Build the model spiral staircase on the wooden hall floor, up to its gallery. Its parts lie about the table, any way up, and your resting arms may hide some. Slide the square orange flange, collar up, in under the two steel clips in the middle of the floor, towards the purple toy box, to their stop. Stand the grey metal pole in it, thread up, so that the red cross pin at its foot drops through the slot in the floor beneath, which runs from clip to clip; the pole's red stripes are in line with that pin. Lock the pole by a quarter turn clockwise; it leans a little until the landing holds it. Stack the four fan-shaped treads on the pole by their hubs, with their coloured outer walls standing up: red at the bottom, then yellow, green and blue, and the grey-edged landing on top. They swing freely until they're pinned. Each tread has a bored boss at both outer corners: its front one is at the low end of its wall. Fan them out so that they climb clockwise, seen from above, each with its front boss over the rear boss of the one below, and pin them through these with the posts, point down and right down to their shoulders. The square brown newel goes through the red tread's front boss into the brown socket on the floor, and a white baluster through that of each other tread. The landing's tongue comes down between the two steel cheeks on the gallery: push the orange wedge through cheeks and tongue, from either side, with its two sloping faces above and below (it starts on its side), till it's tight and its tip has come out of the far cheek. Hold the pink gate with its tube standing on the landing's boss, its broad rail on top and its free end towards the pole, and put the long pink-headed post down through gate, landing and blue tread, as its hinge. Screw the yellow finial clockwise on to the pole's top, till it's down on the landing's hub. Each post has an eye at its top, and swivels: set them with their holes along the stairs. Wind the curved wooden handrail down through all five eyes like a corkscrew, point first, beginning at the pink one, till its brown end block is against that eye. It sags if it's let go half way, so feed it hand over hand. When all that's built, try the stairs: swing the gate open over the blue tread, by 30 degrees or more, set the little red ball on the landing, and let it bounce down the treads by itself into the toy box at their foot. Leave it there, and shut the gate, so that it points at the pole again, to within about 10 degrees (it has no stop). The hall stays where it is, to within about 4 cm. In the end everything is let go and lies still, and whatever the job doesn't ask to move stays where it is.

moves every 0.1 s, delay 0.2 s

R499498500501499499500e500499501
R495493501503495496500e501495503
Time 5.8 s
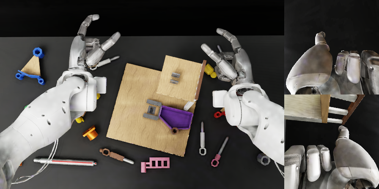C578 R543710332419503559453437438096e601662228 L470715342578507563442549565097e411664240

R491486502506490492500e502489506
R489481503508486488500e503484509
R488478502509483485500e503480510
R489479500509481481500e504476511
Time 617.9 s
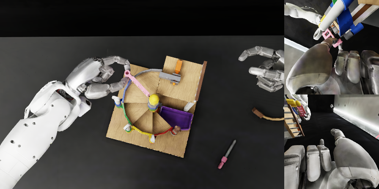C578 R559681307402483491518433428044e617648215 L483707308597525501499501600011e401677218

hold
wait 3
R499502501500500499500e499500501
R496506501501498495500e499499503
R493510501503496489500e498497506
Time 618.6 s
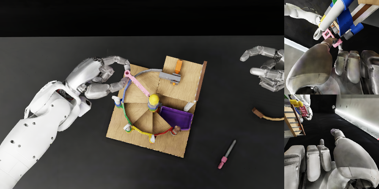C578 R560682307402485491517433428044e617647216 L483707308597525501499501600011e401677218

R492514503505496484500e498495508
R492517504507495481500e497494510
R494519506508493478500e496492512
R497520509510493474500e495491513
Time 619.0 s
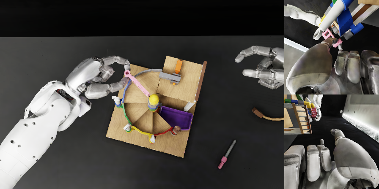C578 R556688308402509484507435424044e616645219 L483707308597525501499501600011e401677218

R501519513513493472500e495489513
R507516516514493472500e494487514
R511511519515493472500e494486513
R515507522516492472500e494486513
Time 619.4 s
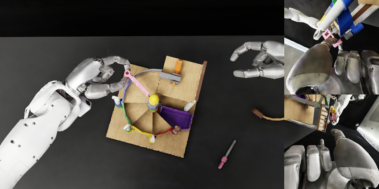C578 R558697314420557480489454412044e614640225 L483707308597525501499501600011e401677218

R517502524516492473500e494485512
R518496525516493475500e494485510
R518492525515494477500e495486508
R516490523513495480500e496487507
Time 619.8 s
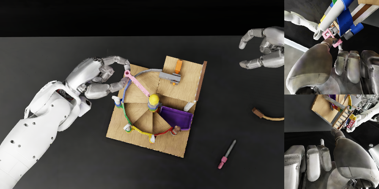C578 R565698324452587490487482403044e611634230 L483707308597525501499501600011e401677218

R513489519511495484500e496489505
R510491514509496488500e498492503
R505494508505498494500e499495502
R501497503e500498501
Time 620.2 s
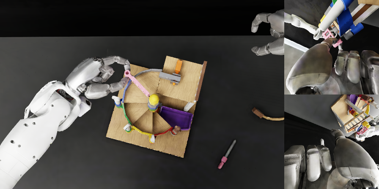C578 R570695330472596501491498400044e610630232 L483707308597525501499501600011e401677218

hold
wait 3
R499501499e500500499
R497502496498501503500e501502498
R494504493496503507500e502505497
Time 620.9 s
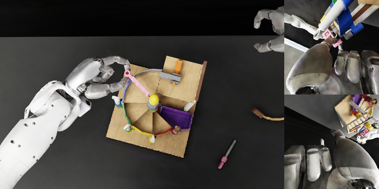C578 R570694331474596502491500400044e610629232 L483707308597525501499501600011e401677218

R490505490494504511500e503507495
R488506487493505513500e504508494
R486505484492506516500e506509492
R485504483490507518500e506511491
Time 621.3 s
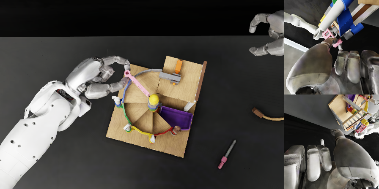C578 R566696327459591496487490401044e611632230 L483707308597525501499501600011e401677218

R486502482489508520500e506512490
R485499481488508522500e507512488
R487496481487508523500e507512487
R488493482487508524500e507511486
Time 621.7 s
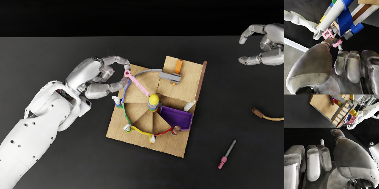C578 R559695319429569489482466408044e614637225 L483707308597525501499501600011e401677218

R491490483487509524500e507510485
R494487484487509524500e507510484
R497484486487508525500e507509483
R500481487487508525500e507507484
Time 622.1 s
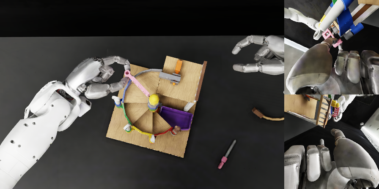C578 R555689312407534489488443418044e617641219 L483707308597525501499501600011e401677218

R503480489488508524500e507506483
R506479491489508523500e506505483
R509479492490507522500e506503484
R512479493491506521500e505502485
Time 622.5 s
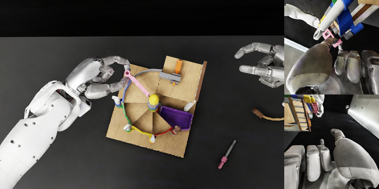C578 R556681308400501497502430429044e619644212 L483707308597525501499501600011e401677218

R513479494492506520500e505501486
R513481496493506518500e504500487
R513483497494505516500e504500488
R513485497495504514500e503500490
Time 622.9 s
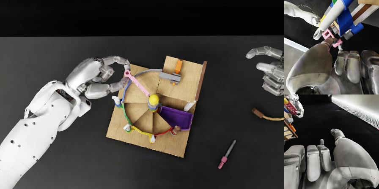C578 R563670306406467509520425437044e622644206 L483707308597525501499501600011e401677218

R512488497495503512500e503499491
R510491498496503509500e502499493
R507493499498502506500e502499495
R504496499499501504500e501499498
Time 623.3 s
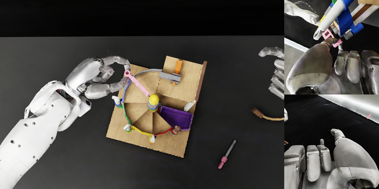C578 R567665305413454516529425440044e623644203 L483707308597525501499501600011e401677218

Re500500499
hold
hold
hold
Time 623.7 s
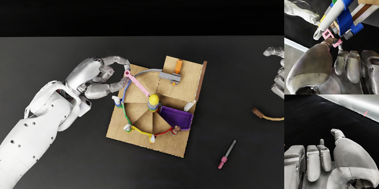C578 R568664305414451517531426440044e623644202 L483707308597525501499501600011e401677218

hold
R499500500499500501500e500500500
R499500501498501503500e499502500
R498501502497503507500e499505500
R497502503496504511500e498508500
R498502504494505513500e497510499
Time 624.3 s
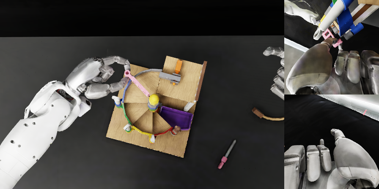C578 R568665306419445521535427442044e622646201 L483707308597525501499501600011e401677218

R499504504492506516500e497512498
R500508504491507519500e496514497
R502512505489508521500e495516496
R504517505486510522500e495517494
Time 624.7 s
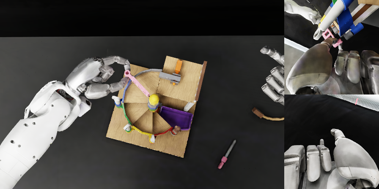C578 R568667307439429536549431447044e621651200 L483707308597525501499501600011e401677218

R507523503484511523500e494518491
R509529501483511525500e493519489
R510536498481512526500e493520488
R510542494478513526500e492519484
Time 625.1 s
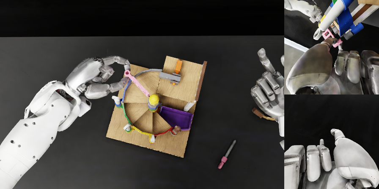C578 R570676309470424558563439452044e619658197 L483707308597525501499501600011e401677218

R510549489477513526500e492519482
R509554484476512526500e491518480
R506557478475512526500e491517478
R503560471474512526500e490515476
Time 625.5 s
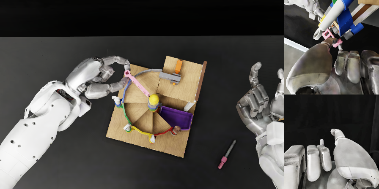C578 R575696304512446583577452458044e615666190 L483707308597525501499501600011e401677218

R499559466474512526500e489514474
R495557461474511525500e489512473
R491554457475510524500e489509473
R487549454476510523500e489507473
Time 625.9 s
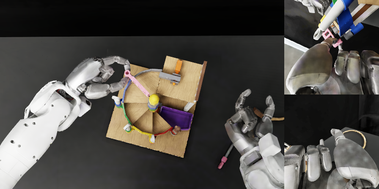C578 R574722289542493591585469458044e610672179 L483707308597525501499501600011e401677218

R485543453478509523500e489505473
R483536453480509522500e490502474
R482530455481508520500e490501475
R482524458483507518500e491500477
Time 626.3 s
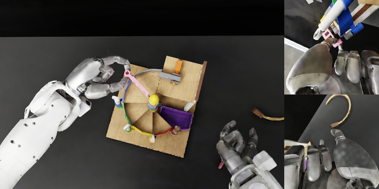C578 R567740269549539578587485453044e606674168 L483707308597525501499501600011e401677218

R482518462485506517500e492498479
R484513467487505515500e493498481
R487509472490505512500e494497484
R489506478492504509500e495498488
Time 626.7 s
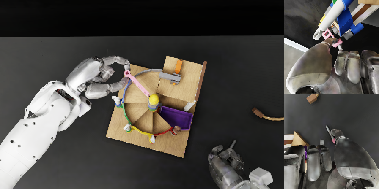C578 R559748253541567562585497447044e602674159 L483707308597525501499501600011e401677218

R492504485494502507500e496499492
R495502492497501504500e498499495
R498501497e499500499
hold
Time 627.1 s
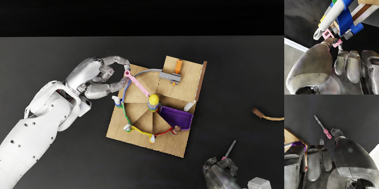C578 R556749246536576554583501444044e601673155 L483707308597525501499501600011e401677218

hold
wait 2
R501501500500500500482
R501502501500500500482
R501502502500500500495
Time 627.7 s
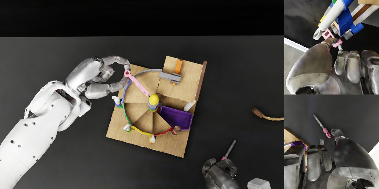C578 R556749246536576554583501444035e601673154 L483707308597525501499501600011e401677218

R501502503
R501502502
R501502502e494504497
R502503503e493504497
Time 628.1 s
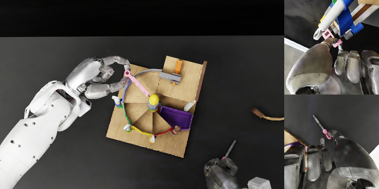C578 R556750246536576554583501444027e600674155 L483707308597525501499501600011e401677218

R501503502
R501502502500500500495
R502502502500500500495
R502502502
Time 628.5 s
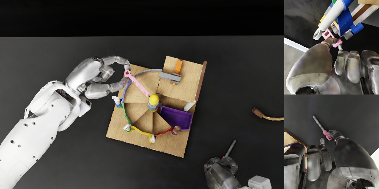C578 R557752247536576554583501444026e599675154 L483707308597525501499501600011e401677218

R502502502
R501501502
R501501503
R501502503
